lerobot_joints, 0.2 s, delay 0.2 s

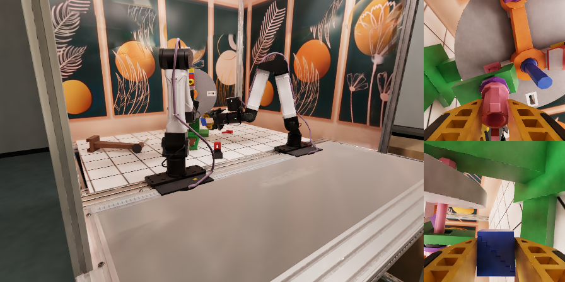R joints 45 106 30 65 15 81, 353 -32 110, 87 46 -18, -6 -26 -96, 36. L joints -37 96 27 69 -3 -73, 352 52 185, 83 -55 2, -17 -24 96, 22. Camera -667 608 328, 80 -54 -26, -55 -83 0
{"right_j1.pos": 44.7, "right_j2.pos": 105.7, "right_j3.pos": 30.3, "right_j4.pos": 65.0, "right_j5.pos": 15.3, "right_j6.pos": 81.1, "right_grip.pos": 39, "left_j1.pos": -37.0, "left_j2.pos": 95.5, "left_j3.pos": 27.3, "left_j4.pos": 69.1, "left_j5.pos": -3.2, "left_j6.pos": -73.2, "left_grip.pos": 23}

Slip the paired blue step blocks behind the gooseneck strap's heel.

{"right_j1.pos": 44.1, "right_j2.pos": 113.5, "right_j3.pos": 32.9, "right_j4.pos": 81.5, "right_j5.pos": 18.3, "right_j6.pos": 88.6, "right_grip.pos": 27, "left_j1.pos": -37.0, "left_j2.pos": 95.5, "left_j3.pos": 27.3, "left_j4.pos": 69.1, "left_j5.pos": -3.2, "left_j6.pos": -73.2, "left_grip.pos": 12}
